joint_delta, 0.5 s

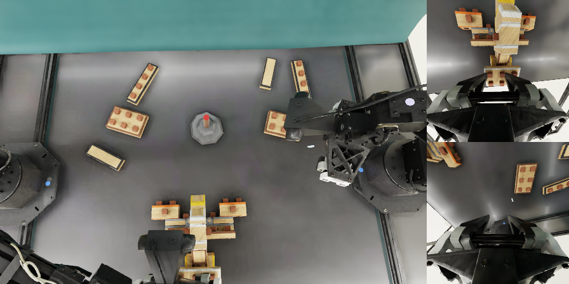R joints -6 -25 41 1 75 13, 20 -254 149, -1 -1 -100, 95 -32 -1, 51. L joints -33 24 -8 13 71 -128, -218 41 104, 17 -15 -97, 0 -99 15, 45. Camera -120 -7 704, 29 -2 -96, -3 -100 1

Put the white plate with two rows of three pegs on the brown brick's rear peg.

R500500500500500500499 L501506508501491496455
